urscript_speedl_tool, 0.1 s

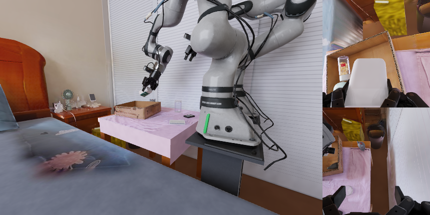R 210 -162 1117, -38 88 29, 59 -1 81, 89. L -115 79 1014, -49 87 -3, 58 35 73, 64. Camera 234, 0 19 98, 100 0 0

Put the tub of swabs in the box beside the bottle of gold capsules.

speedl(in_tool([0.000, 0.000, 0.000, 0.00, 0.00, 0.00]), a=5) # right
rq_move(0) # right
speedl(in_tool([0.040, -0.130, 0.082, 0.10, 0.69, -0.39]), a=5) # left
rq_move(187) # left
